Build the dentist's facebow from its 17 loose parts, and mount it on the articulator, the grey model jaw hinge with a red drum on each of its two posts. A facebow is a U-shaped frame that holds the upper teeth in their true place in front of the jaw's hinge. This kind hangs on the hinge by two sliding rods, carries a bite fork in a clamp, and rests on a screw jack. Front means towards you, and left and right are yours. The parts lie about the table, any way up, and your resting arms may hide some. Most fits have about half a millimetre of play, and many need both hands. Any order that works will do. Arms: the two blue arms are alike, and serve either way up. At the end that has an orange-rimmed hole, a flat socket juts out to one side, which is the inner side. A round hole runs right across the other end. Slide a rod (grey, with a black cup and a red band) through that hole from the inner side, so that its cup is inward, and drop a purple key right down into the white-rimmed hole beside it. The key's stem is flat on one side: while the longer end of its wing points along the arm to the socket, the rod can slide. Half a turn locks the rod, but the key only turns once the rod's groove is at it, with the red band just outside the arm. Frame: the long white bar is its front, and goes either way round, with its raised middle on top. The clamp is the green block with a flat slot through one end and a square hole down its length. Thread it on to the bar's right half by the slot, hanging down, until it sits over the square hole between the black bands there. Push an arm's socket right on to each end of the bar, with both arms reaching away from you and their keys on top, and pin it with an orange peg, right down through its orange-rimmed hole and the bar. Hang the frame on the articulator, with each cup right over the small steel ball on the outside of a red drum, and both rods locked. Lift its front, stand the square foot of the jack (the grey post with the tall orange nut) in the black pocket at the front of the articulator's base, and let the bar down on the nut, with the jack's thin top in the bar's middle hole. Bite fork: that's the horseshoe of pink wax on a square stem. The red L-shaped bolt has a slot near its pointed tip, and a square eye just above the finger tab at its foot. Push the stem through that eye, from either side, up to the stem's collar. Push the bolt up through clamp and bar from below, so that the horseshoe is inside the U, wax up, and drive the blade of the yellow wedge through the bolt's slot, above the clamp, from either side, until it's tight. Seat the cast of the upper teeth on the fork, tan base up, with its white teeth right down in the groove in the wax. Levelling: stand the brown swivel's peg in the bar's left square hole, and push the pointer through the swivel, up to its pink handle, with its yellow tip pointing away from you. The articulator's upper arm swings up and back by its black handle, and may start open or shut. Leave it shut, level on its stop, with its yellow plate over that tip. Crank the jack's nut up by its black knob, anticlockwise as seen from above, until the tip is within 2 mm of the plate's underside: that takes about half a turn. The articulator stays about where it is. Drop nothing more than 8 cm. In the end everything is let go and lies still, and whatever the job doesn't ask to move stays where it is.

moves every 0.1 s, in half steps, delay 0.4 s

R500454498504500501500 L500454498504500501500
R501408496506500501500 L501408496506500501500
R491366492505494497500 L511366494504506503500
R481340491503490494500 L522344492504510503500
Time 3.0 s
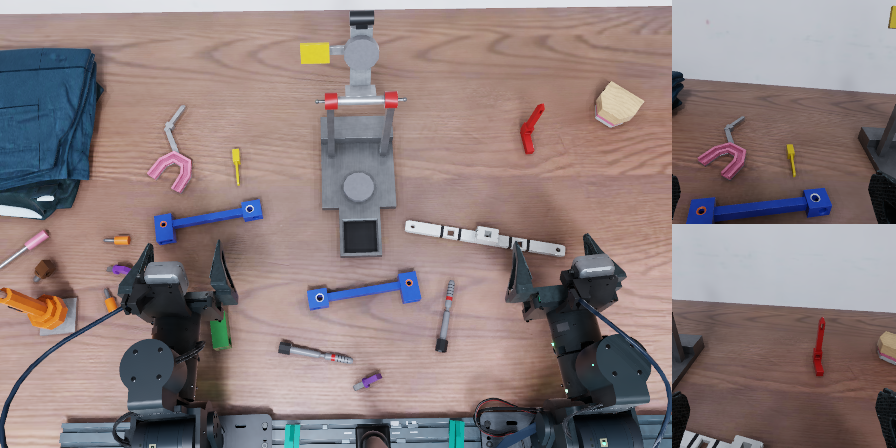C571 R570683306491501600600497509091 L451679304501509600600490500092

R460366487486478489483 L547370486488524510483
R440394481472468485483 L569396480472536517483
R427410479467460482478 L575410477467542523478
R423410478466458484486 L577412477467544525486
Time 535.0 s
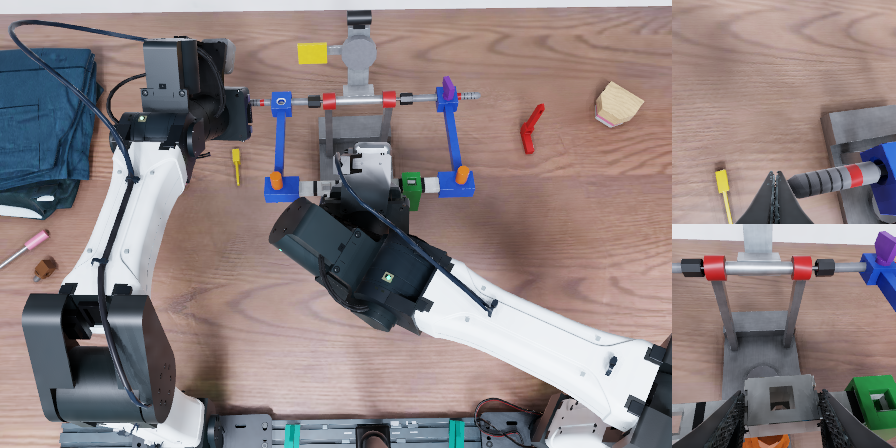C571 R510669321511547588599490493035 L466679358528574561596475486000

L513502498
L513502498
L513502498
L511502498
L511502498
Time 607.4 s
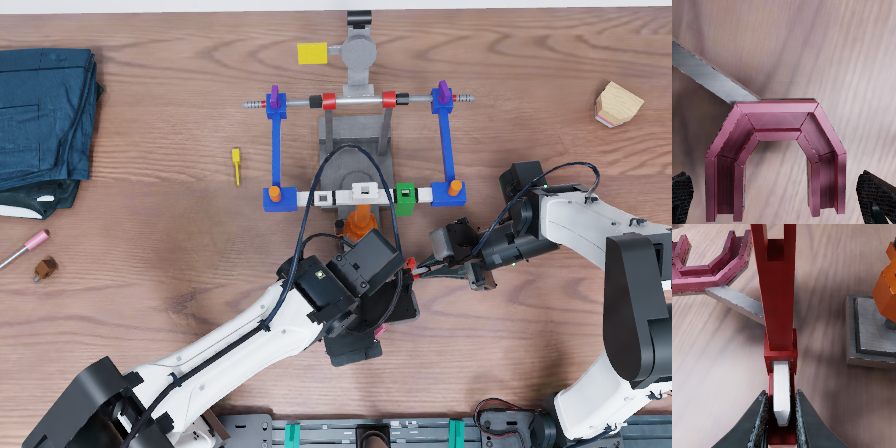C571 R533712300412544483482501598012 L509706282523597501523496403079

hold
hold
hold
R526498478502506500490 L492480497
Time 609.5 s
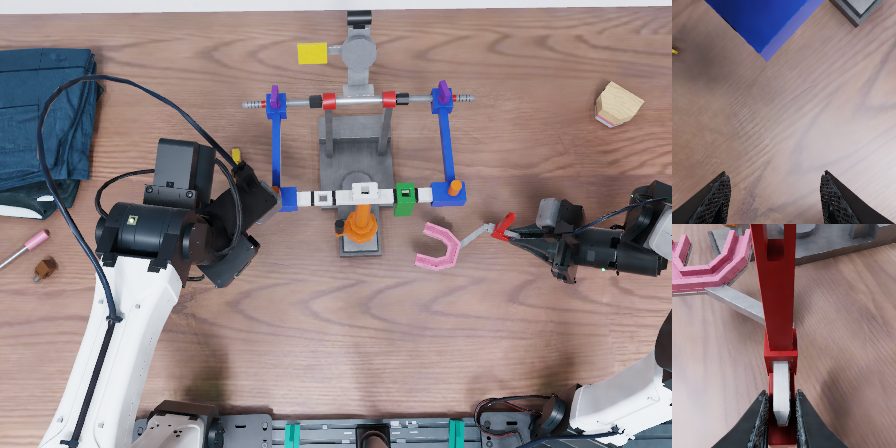C571 R568710314415542532534499594012 L465684310519594528578503438040

R500506512 L467598604501420492500
R500506510 L489608598501424492500
R500506512 L509610577499434494500
R500506512 L526608561497446495500
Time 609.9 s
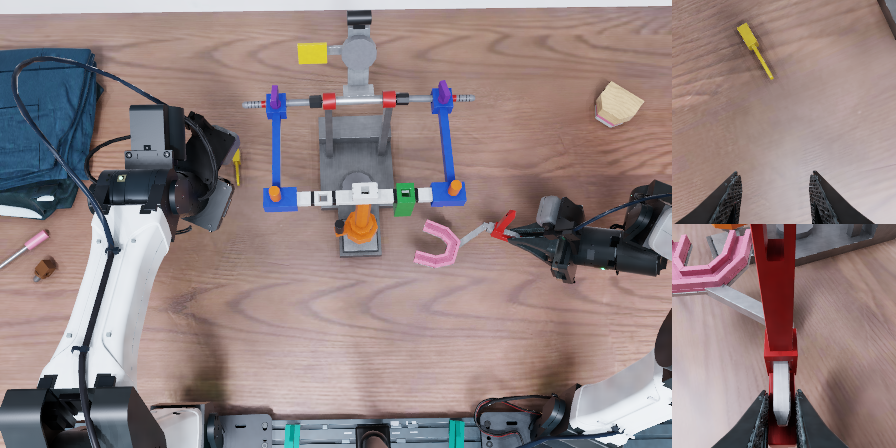C571 R568710314415542532535501594012 L455692332510590542595503470032

R500506512 L524590539496458499500
R500506512 L518574526496468501500
R500506512 L506548509495476503500
R500506512 L498530502497484504500
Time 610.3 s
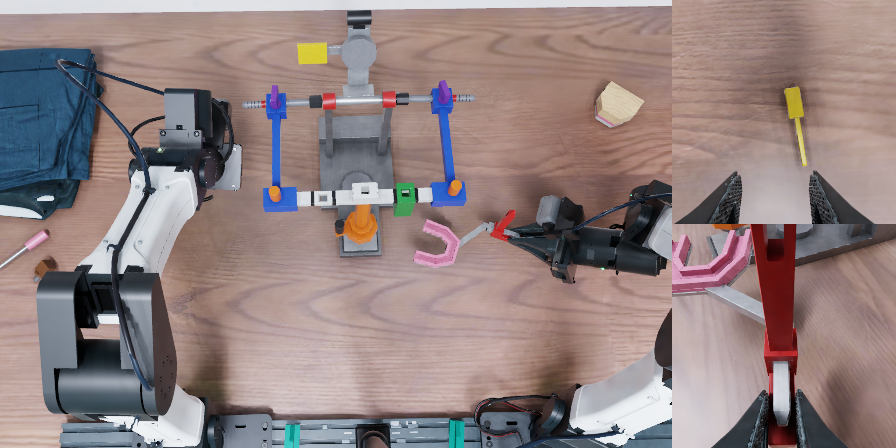C571 R568710314415541532535501594012 L457707349501588547600499500032

R501508508500496498490 L489504502502490502500
R501512506499494494490 L485488505504494501500
R501510504501494494490 L486490501
R501510504501496494490 L491490503
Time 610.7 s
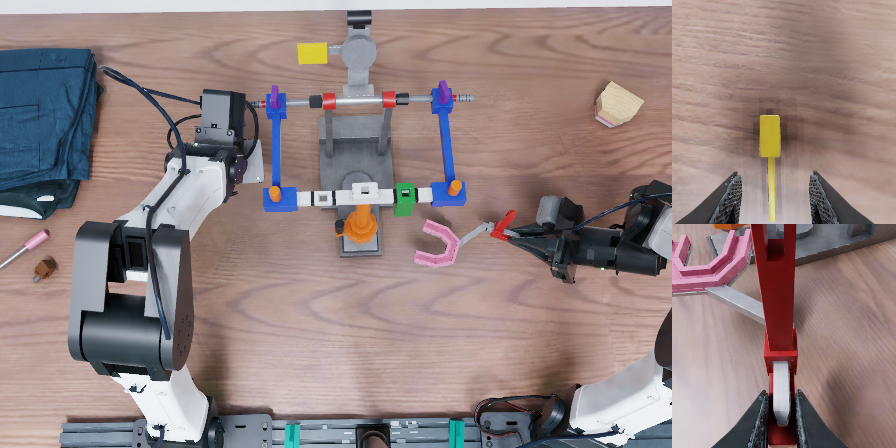C571 R568710314415541532535502594012 L460714353497588547599497511032

R503510505501496494490 L492490501
R502510502499496496490 L492490501
R502510502499496496490 L492490501
R501510504501496494490 L492490501
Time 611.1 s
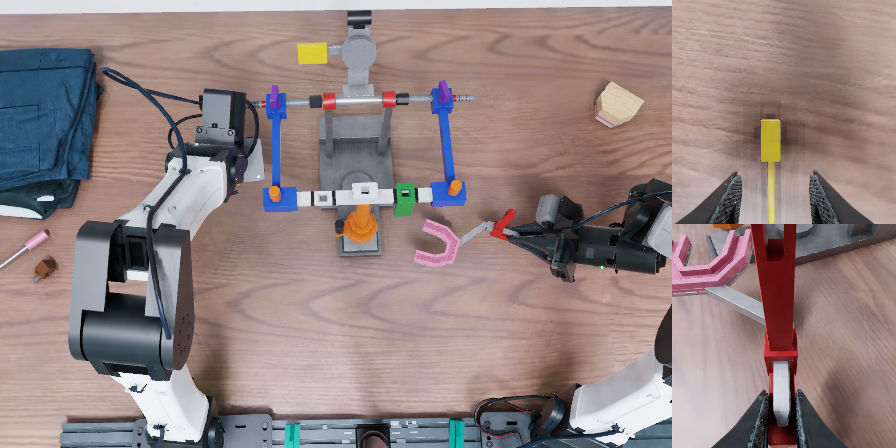C571 R568710314415542531535501594012 L460713353497588548599497511032

R501510504501496494490 L492490501
R502510502501496496490 L492492501
R502508502499496496490 L492496501
R502510502499496496490 L494500499
R503510505501496494490 L496502499
R503510505501496494490
R503510505501496494490
R503510505501496496490
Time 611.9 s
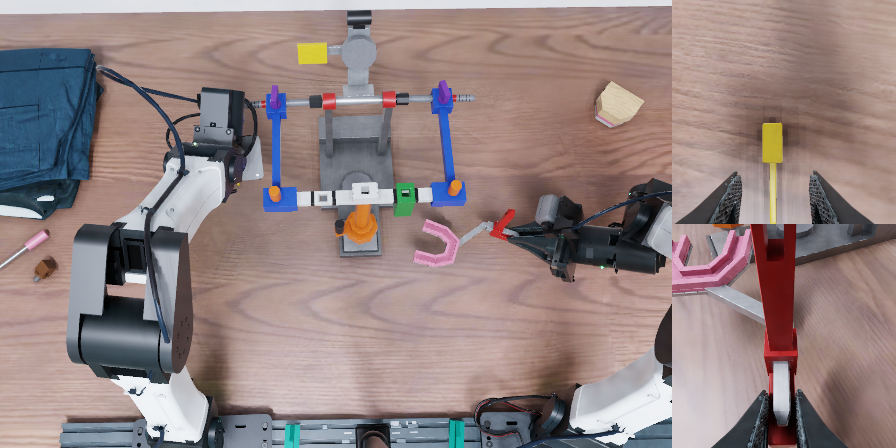C571 R568710314415542531535501594012 L459712353497587549599497511032

R503508505501496496490 L496502499
R502508502
R502506502
R500506500
R502506500
R502506500
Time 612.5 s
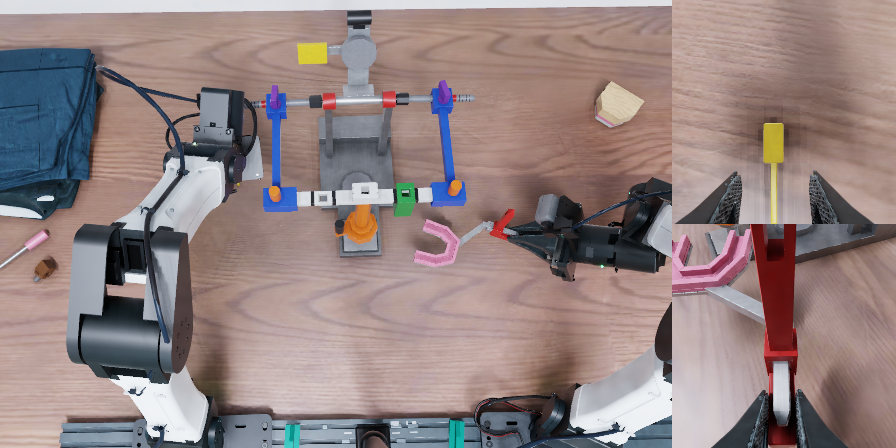C571 R568711315415542531534501594012 L459712353497587549599497512032

R502506502
R502506502
R502506500
R500506500
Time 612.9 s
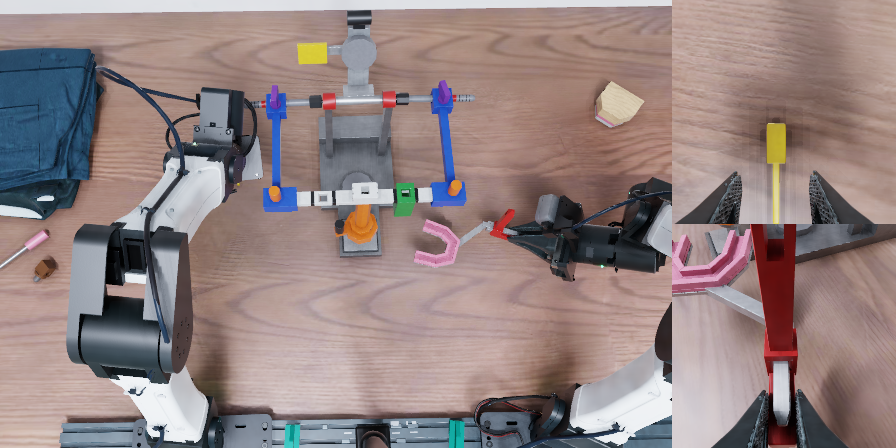C571 R568711315415542531534500594012 L459712353496587549599498512032

R500506500
R502506500
R500506500 L499530504496500501500
R502506500 L497562508490500500500
R502506500 L496574513490500500500
R502506500 L496580511490502500500
R500506500 L500562510492502501500
R500506500 L502546511
R500504502 L503538509
L501538504
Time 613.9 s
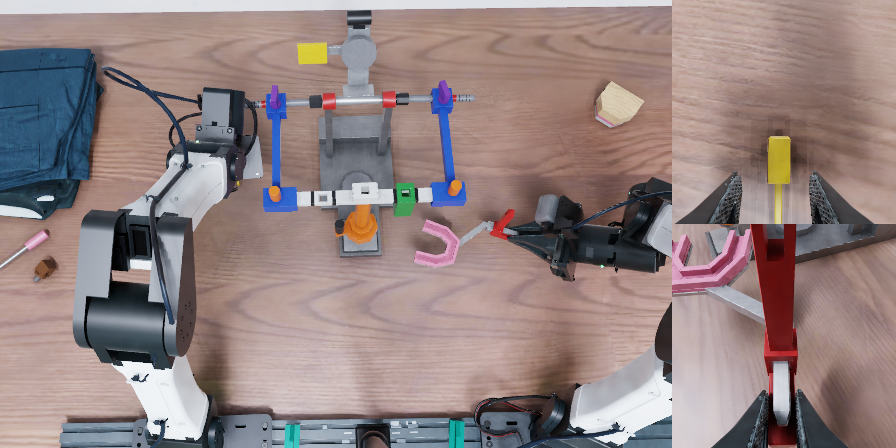C571 R568711315415542531534500594012 L458719356495588547599498513032

L502538498494504499500
L503538494494504501500
L501538492492504501500
L502538490492504501500
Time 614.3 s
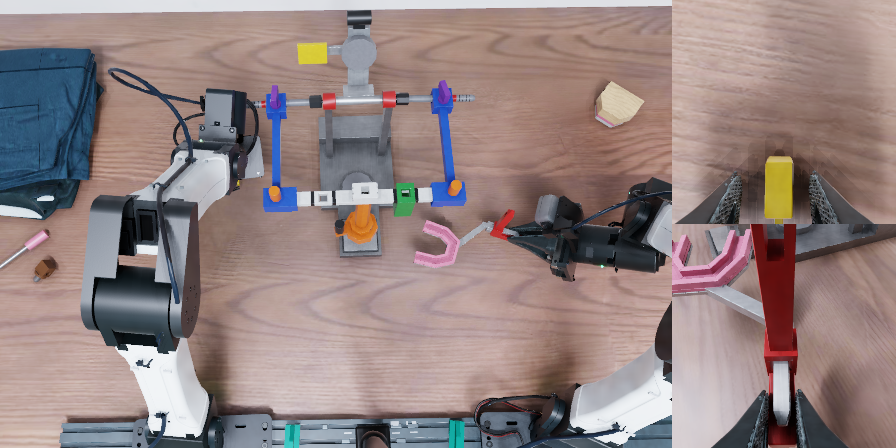C571 R568711315415542530534500594012 L458721358495588547599498514032

L503518496496504499500
L504498501502504500500
hold
hold
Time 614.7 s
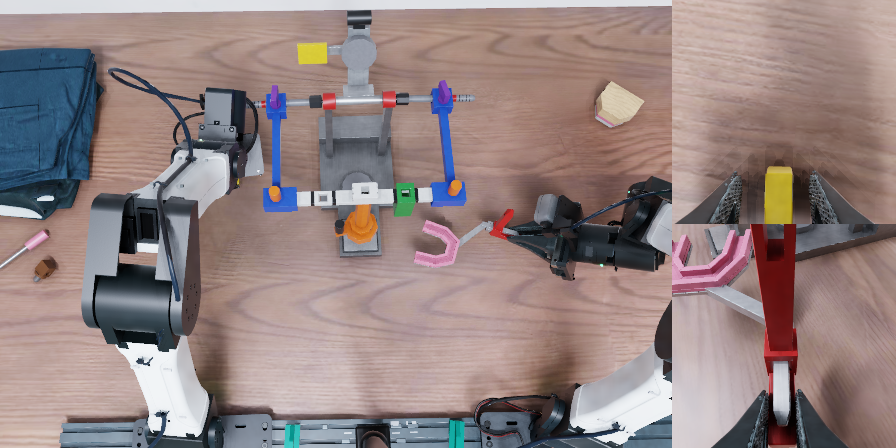C571 R568711315415543530533500594012 L458721359495588548599498514032

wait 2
L502502498
L503504496
L503504494
L503504494
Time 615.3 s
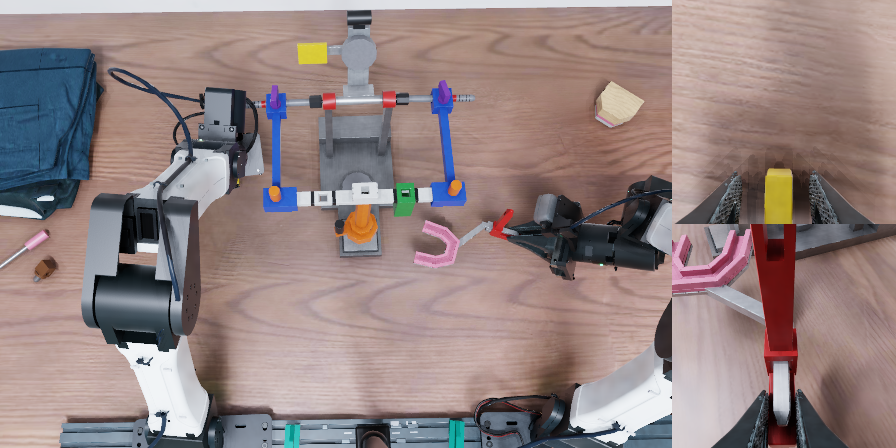C571 R568711315415543530533500594012 L458720359495587549599498514032

L503504494
L503504494
L503504494
L503504494
